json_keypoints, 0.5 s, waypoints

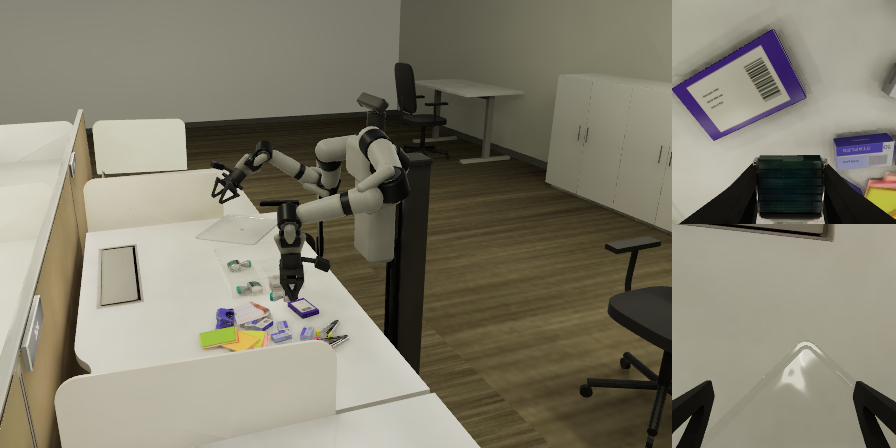R 502 -406 167, 72 13 -68, 17 -99 -1, 89. L 398 290 75, -2 -1 -100, 23 97 -1, 36. Base. Camera 771 1770 845, -30 -89 -34, -95 32 0
{"right": {"points": [416.0, -422.1, 248.6, 493.3, -352.7, 167.4, 511.7, -460.2, 166.3]}, "left": {"points": [400.1, 290.9, 195.2, 404.5, 317.5, 74.9, 391.6, 263.0, 75.5]}, "base": [0.0, 0.0, 0.000]}

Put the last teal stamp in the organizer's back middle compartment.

{"right": {"points": [416.1, -422.1, 248.5, 493.3, -352.6, 167.4, 511.7, -460.1, 166.1]}, "left": {"points": [426.0, 189.9, 230.5, 426.4, 200.3, 110.5, 423.8, 180.5, 110.4]}, "base": [0.0, 0.0, 0.002]}
